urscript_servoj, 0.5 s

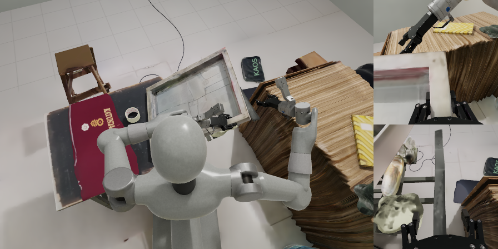R joints -7 58 32 -98 30 54 52, 467 -453 261, 74 31 -59, 38 -93 -2, 71. L joints -65 15 82 -100 -64 20 -3, 340 -263 268, 12 -96 -27, -99 -11 -3, 31. Camera -192 3 1244, 48 -3 -88, -7 -100 0
servoj([-0.1199, 1.0133, 0.5620, -1.7169, 0.5170, 0.9345, 0.9028]) # right
rq_move(0) # right
servoj([-1.1318, 0.2565, 1.4317, -1.7443, -1.1110, 0.3471, -0.0441]) # left
rq_move(143) # left

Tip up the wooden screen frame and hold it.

servoj([-0.1344, 1.0238, 0.5664, -1.7163, 0.5282, 0.9303, 0.8948]) # right
servoj([-1.1290, 0.2774, 1.4252, -1.7615, -1.1119, 0.3337, -0.0507]) # left
rq_move(255) # left
